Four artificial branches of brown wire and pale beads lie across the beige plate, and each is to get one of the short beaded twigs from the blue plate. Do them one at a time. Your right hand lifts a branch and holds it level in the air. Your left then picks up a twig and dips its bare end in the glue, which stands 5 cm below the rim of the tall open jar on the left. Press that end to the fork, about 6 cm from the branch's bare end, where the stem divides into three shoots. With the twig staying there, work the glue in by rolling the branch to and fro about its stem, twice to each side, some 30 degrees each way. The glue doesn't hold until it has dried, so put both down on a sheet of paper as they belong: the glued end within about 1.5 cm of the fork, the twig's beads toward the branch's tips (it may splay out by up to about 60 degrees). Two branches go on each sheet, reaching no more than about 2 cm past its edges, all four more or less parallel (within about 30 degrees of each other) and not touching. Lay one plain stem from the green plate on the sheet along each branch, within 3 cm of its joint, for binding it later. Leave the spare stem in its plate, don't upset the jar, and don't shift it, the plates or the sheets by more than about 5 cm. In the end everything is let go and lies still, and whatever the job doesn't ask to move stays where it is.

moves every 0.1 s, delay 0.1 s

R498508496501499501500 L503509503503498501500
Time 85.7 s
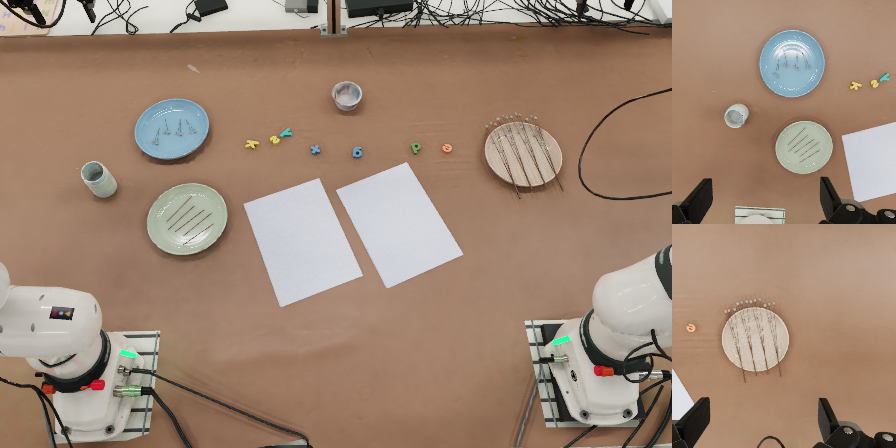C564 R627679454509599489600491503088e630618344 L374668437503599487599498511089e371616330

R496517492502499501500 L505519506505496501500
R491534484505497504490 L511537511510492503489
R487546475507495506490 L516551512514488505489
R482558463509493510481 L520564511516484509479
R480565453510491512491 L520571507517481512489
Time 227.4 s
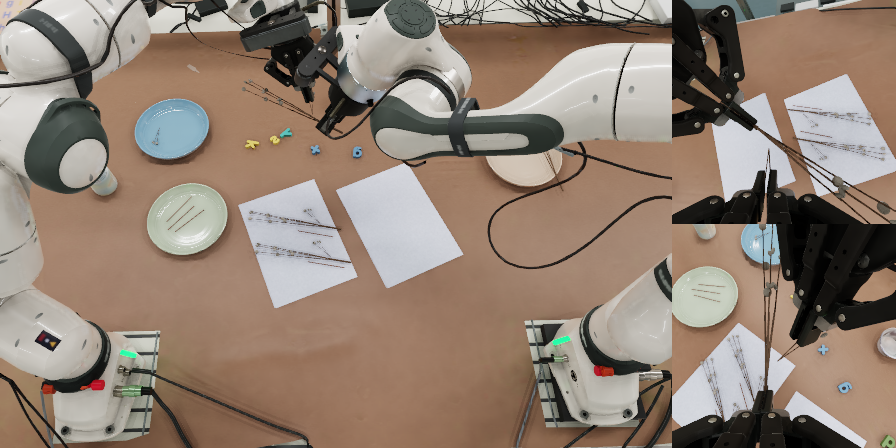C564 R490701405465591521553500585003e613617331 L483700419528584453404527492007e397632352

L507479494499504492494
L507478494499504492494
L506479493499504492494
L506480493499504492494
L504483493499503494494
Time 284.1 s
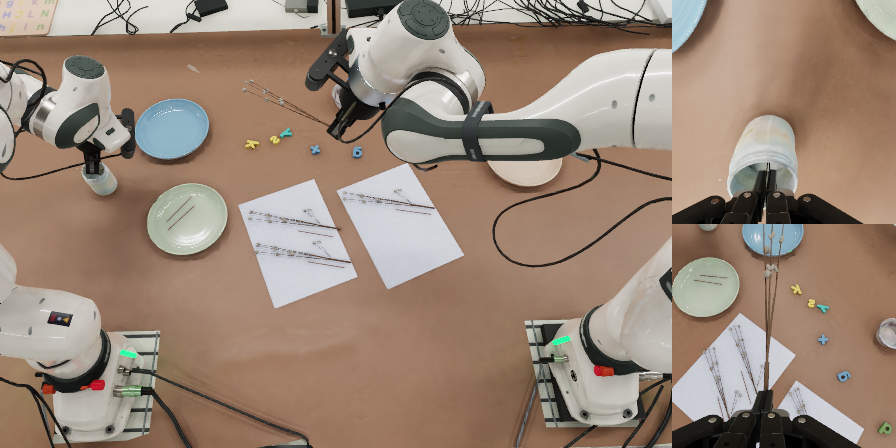C564 R495700402467592520552500585003e616615327 L346766420467594494521501402006e370620340

L498518507
L499518507
L499518507
L499517507
L498517507
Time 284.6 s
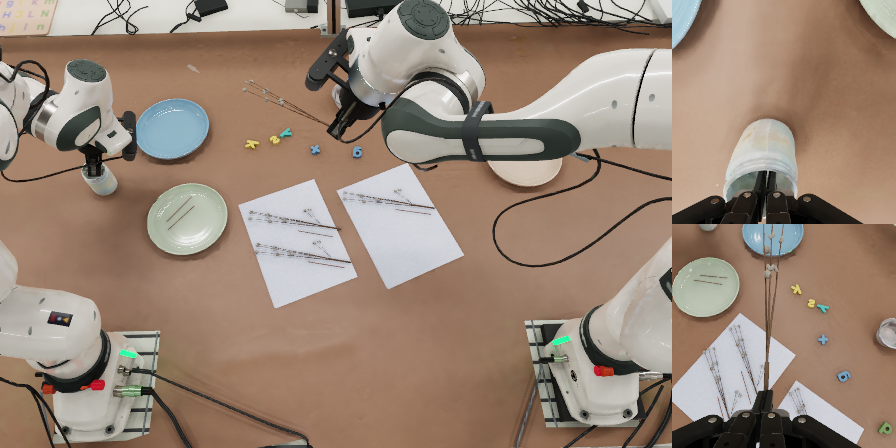C564 R495700402467592520552500585003e616615327 L346768420467594494521501402006e371621342

L499515506
L499514505
L499513505
L499512505
L499512505
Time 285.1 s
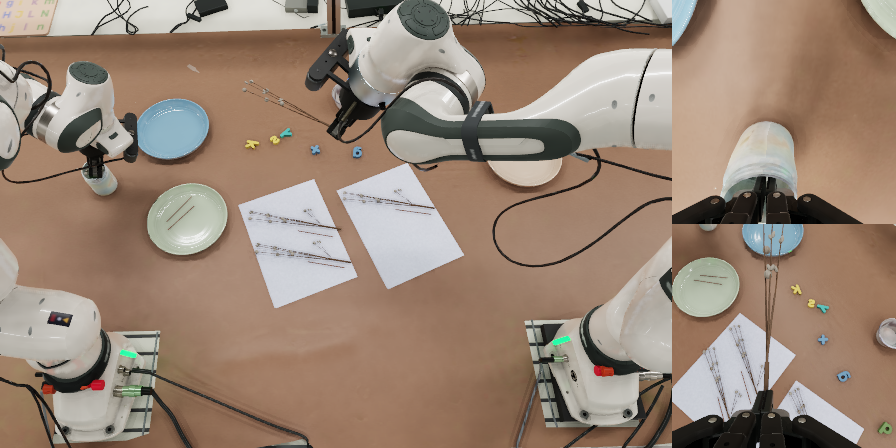C564 R495700402467592520552500585003e616615327 L346769420467594494521501402006e371621343

L499512505
L499511505
L499508506
L499505506
L500505504
L500505503
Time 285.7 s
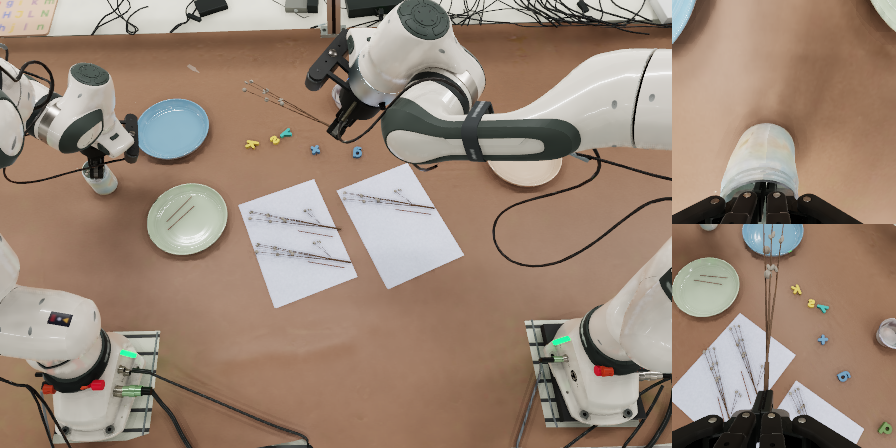C564 R495700402467592520552500585003e616615327 L346770421467594493521501402006e371621344

L500500500
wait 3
L502489496499500499495
L504479492499500498495
L503466494
L502454496
L505437494497501496495
L509425489495501494495
L523419486494507491495
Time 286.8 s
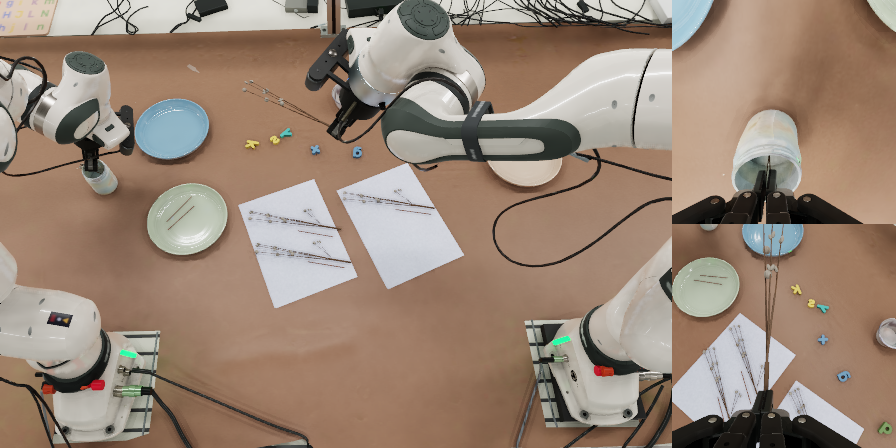C564 R495700402467592520552500585003e616615327 L344760422467594491522499402006e370619337

L535418485495513488495
L549421486495521484495
L558425485495526482495
L560428487494529482495
L559431489494529483495
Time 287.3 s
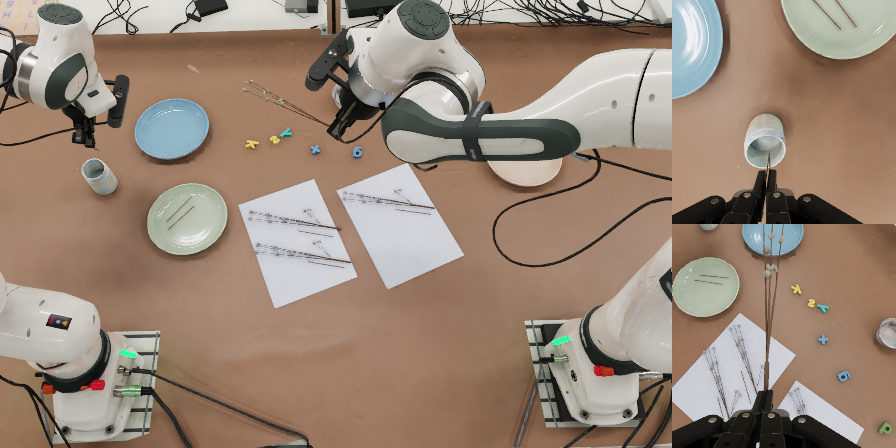C564 R495700402467592520552500585003e616615327 L358734421478597492499491400006e370614321

L558432491493529484495
L558432492493529485495
L559432492493530485495
L560431492494530486495
L565433491494531485495
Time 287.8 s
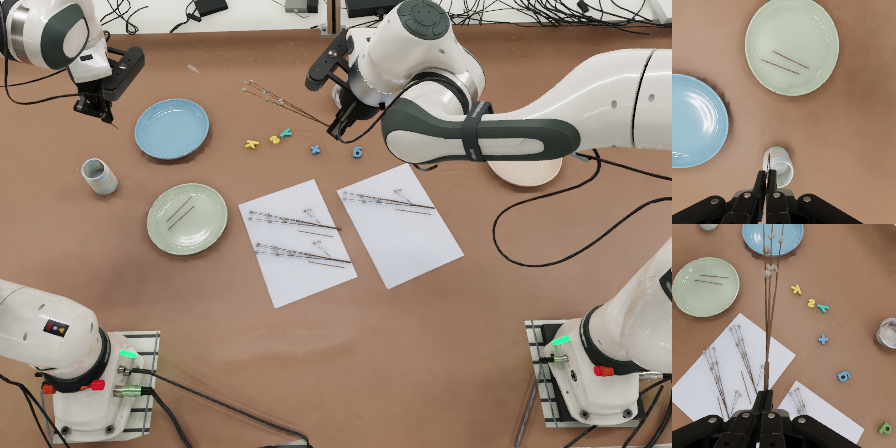C564 R495700402467592520552500585003e616615327 L378712422489599490464487408006e369612313

L570435489494532485495
L577444487494533484495
L582451487495533484495
L587465488495533483495
L589475490495532483495
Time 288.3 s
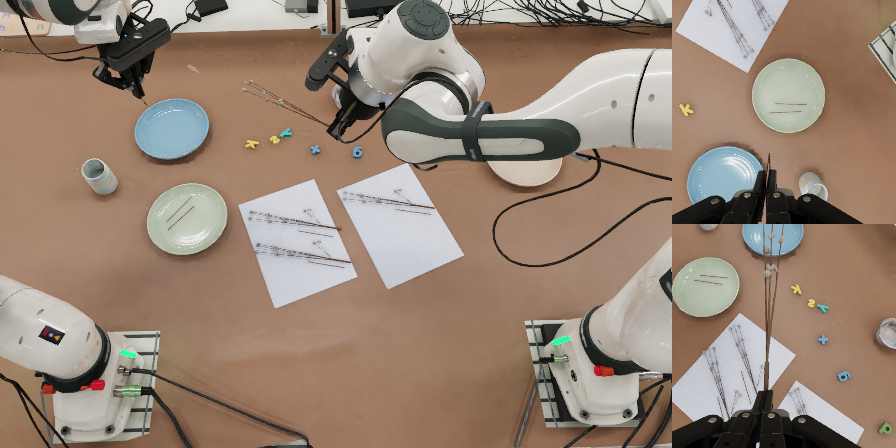C564 R495700402467592520552500585003e616615327 L404693420500599488432491428006e371613314

L591485492494531482495
L592489493494530481495
L592490494494530480495
L591489494494529480495
L590487494493528479495
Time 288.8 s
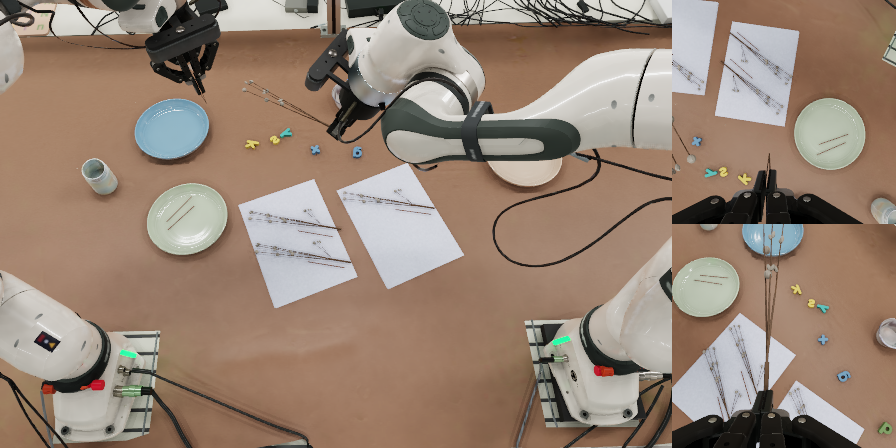C564 R495700402467592520552500585003e616615327 L436691419514597482411504455006e377614322

L589485494492527478495
L589484494490526478495
L588484495489526479495
L586485495488525480495
L584486496488524482495
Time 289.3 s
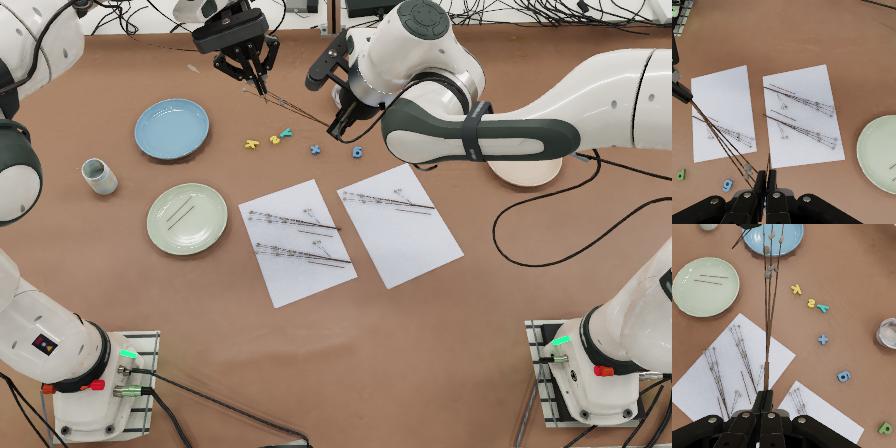C564 R495700402467592520552500585003e616615327 L467690417527590466404521479006e388621336

L570495495489520484495
L556503495491517486495e523534543
L536506494494512489495e511522528
L521502493495509490495
L508492496497506491495
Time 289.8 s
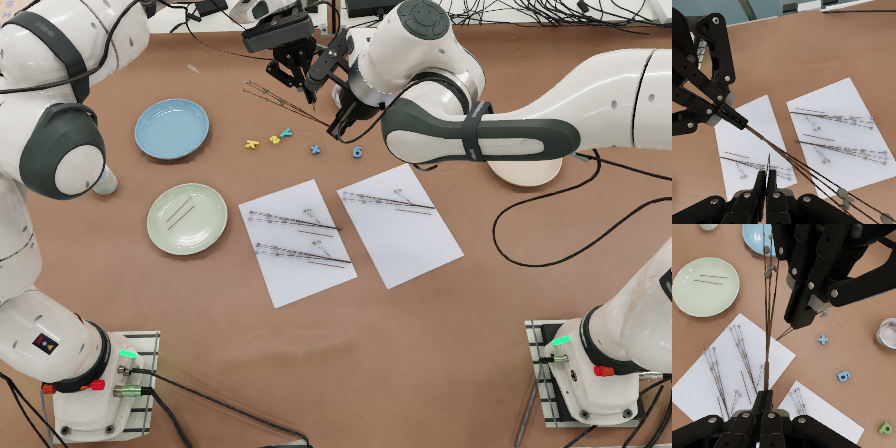C564 R495700402467592520552500585003e616615327 L486698416528584453404528492006e397630349

L503484498499505492495
L502480498500504492495
L504480496500504492495
L504481495500504493495
L504481495499503493495
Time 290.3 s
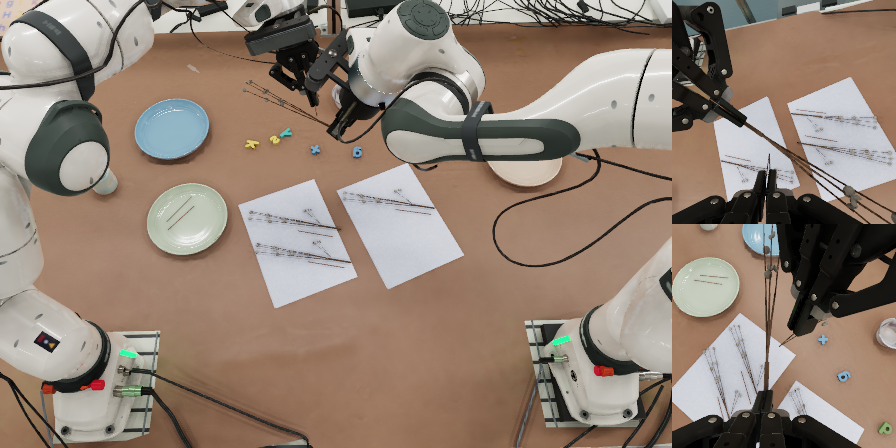C564 R495700402467592520552500585003e616615327 L486698416529583452405529494006e397632351

L503482495499502494495
L500486496499502496495
L498492496
L498496496
L499500497
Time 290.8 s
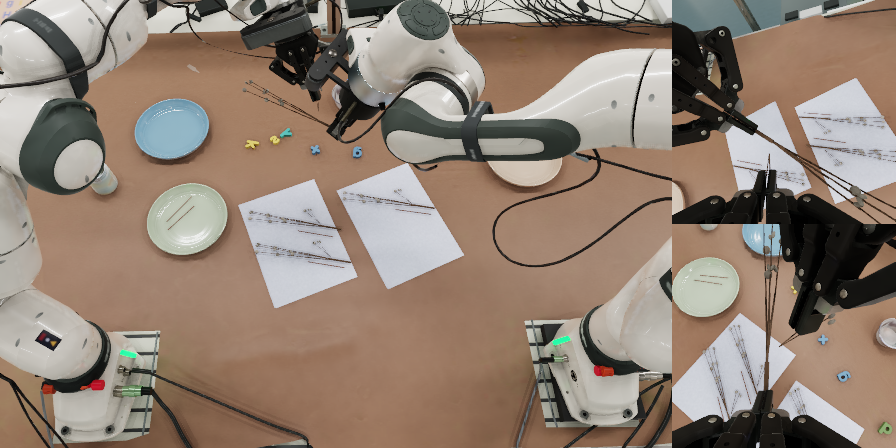C564 R495700402467592520552500585003e616615327 L487693416532581451406534496006e396631351

L500502498
L500503498
L500503499
L499503499
L500502499
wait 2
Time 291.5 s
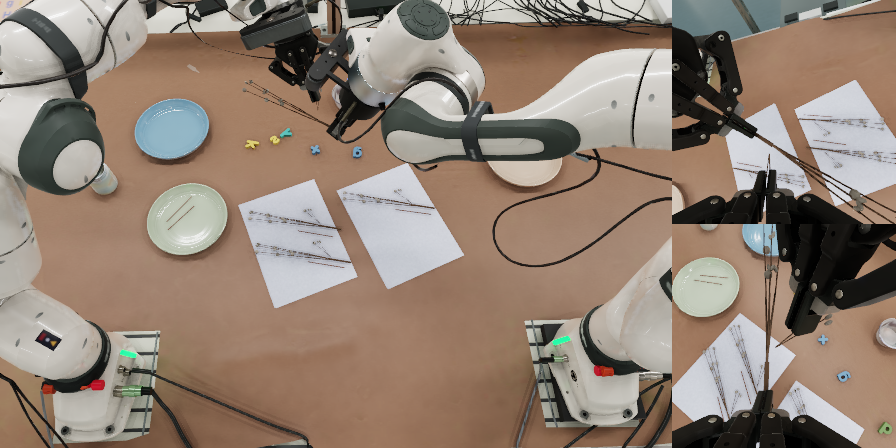C564 R495700402467592520552500585003e616615327 L487694415532581451406534496006e396631350

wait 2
L500500492
L499501484
L499501483
L500501485
L499502491
L498504497
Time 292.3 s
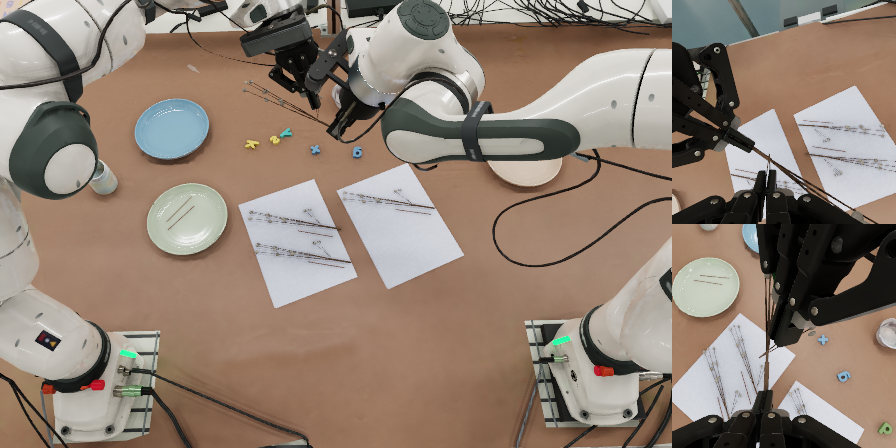C564 R495700402467592520552500585003e616615327 L487694410531581450406534496006e395629348

L499506501
L500507504
L500506505
L501506506
L501506506
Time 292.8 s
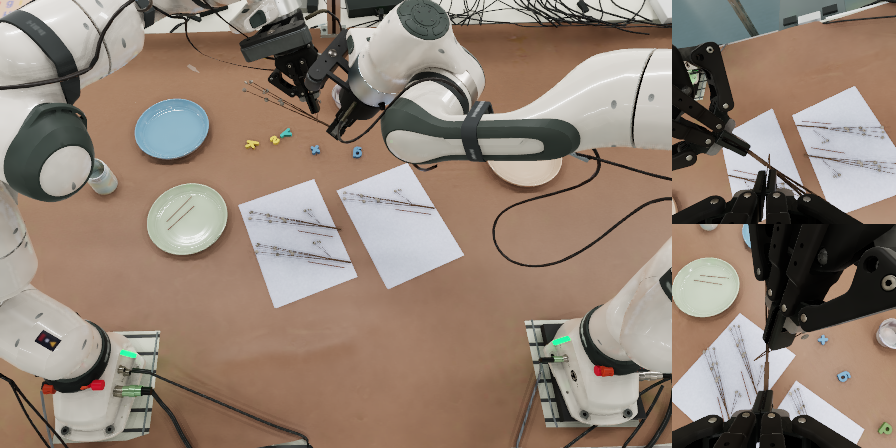C564 R495700402467592520552500585003e616615327 L486696410531581450406533495006e395628347

L501506506
L501505506e496502505
L501504505e496502505
L501503506
L499504507
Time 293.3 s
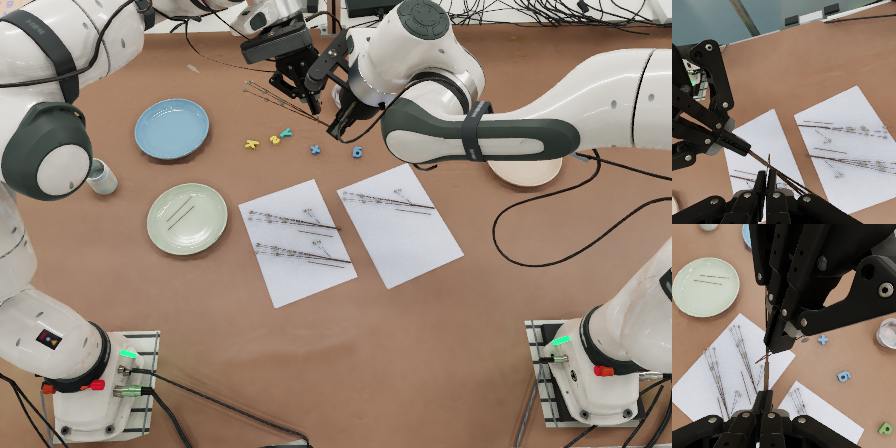C564 R495700402467592520552500585003e616615327 L487696410532580450406535495006e394628347

L499504507
L499504506
L499505505
L500504504
L500503503
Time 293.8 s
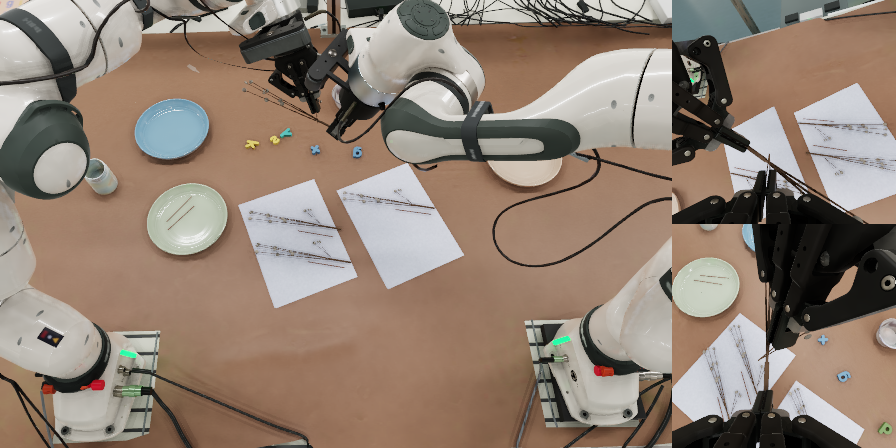C564 R495700402467592520552500585003e616615327 L487697411532581451406534495006e394628348

L501502503
L501501503
L501501503
R500498500 L500500503
R500498500 L500500503
R500498500 L500500502
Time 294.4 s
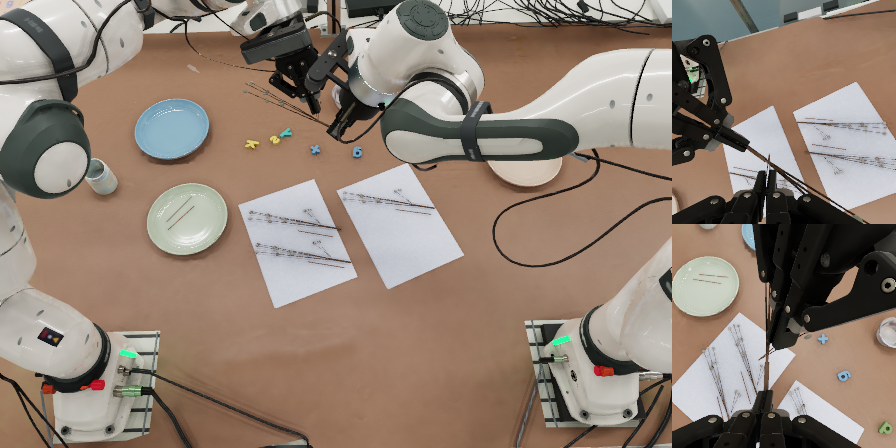C564 R495701402467592520552500585003e616615327 L487697411532581451406534496006e394628348

R499498499
R499498499
R499498498
R499498499
R499498498
R499498498
R499499498
hold
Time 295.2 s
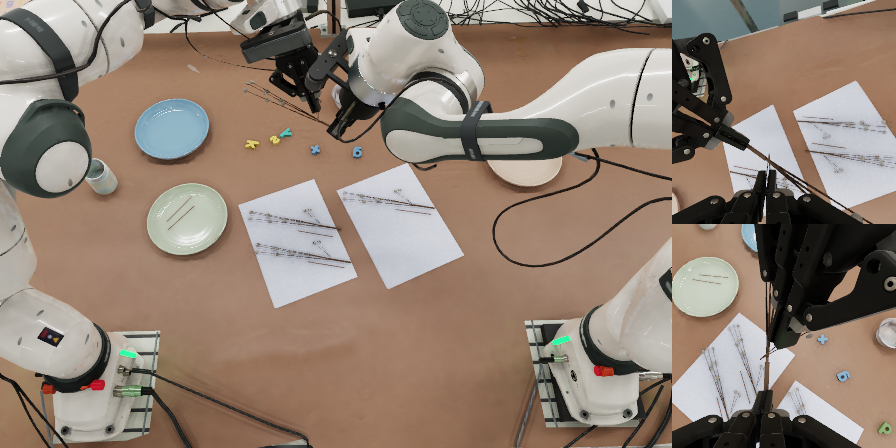C564 R495700402467592520552500585003e616615327 L487697411532581451406534496006e394628348

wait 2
R503499499497501502497 L500500500
R507499498493502505497 L500498500
R504500497485505510497 L500498500
R503502496479507514497 L501499501
R502503497475509517497 L501499500
R501503497474510518497
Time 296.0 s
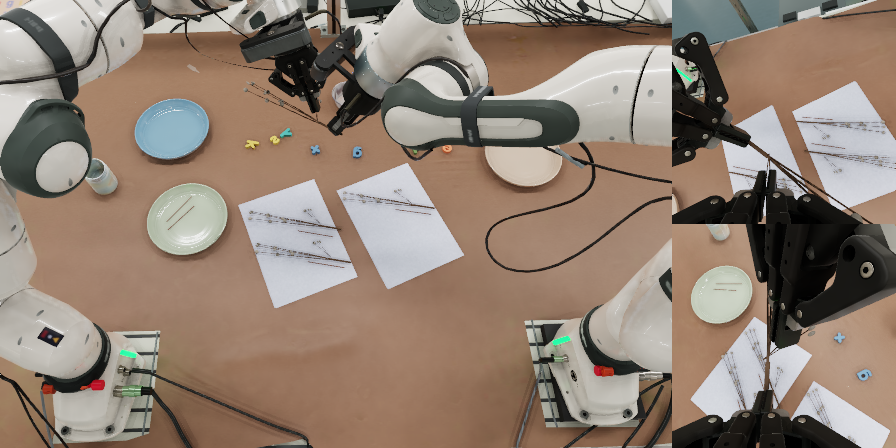C564 R494700401457590507555521581003e616616328 L487697412532581451406534496006e394628348

R501503497476509517497
R501503497479508515497
R502502498484506512497
R503502499488505509497
R501500500495503503497
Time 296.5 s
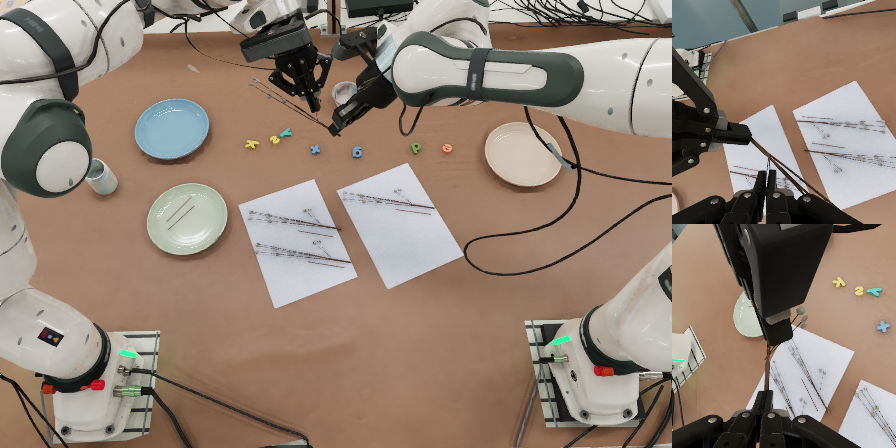C564 R494700400441581491555548568003e617616329 L487697412532581451406534496006e394629348

R498498501500502499497
R499498501506499494497
R500498502511498490497 Le495500502
R501498502516496486497 Le494500503
R501498503520495484497
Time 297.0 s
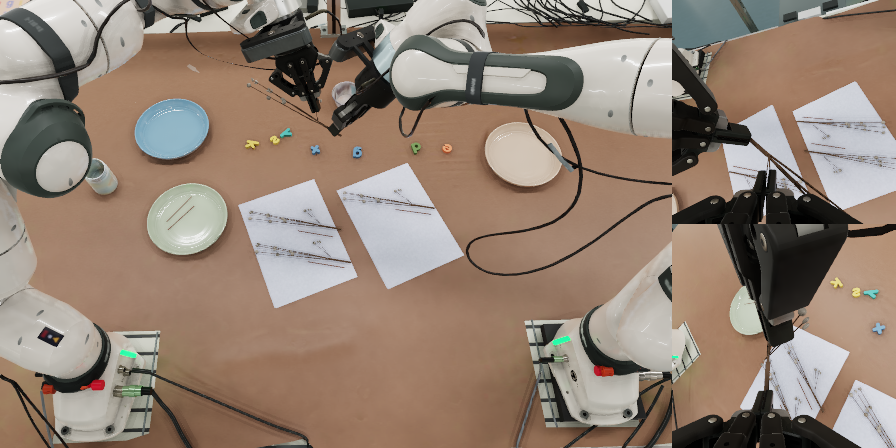C564 R494700400448586496555537575003e617616328 L487697411531581451406533496006e394629349

R503499505524494483497
R504499506527494482497
R507502504529493481497
R510504501530492481497
R509503501529492482497
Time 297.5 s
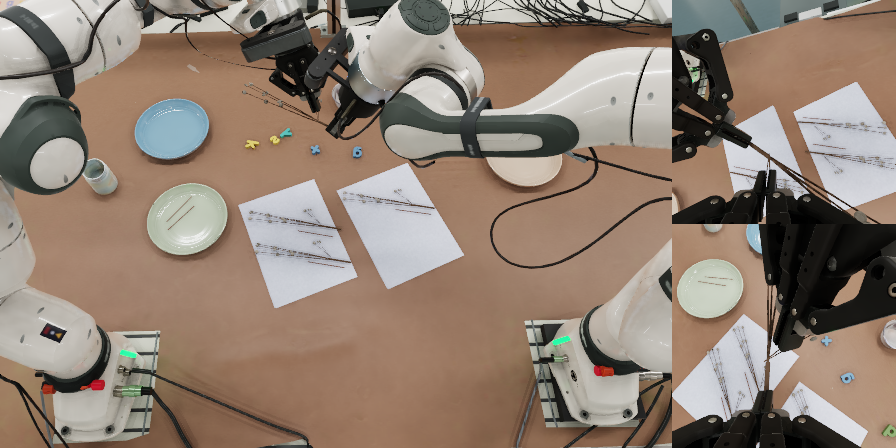C564 R495699402470592525549492587003e616616327 L487697411532581451406534496006e393629349

R510503502529492483497
R509503502526494486497
R509503502523495488497
R508503501518497491497
R507503500514498493497
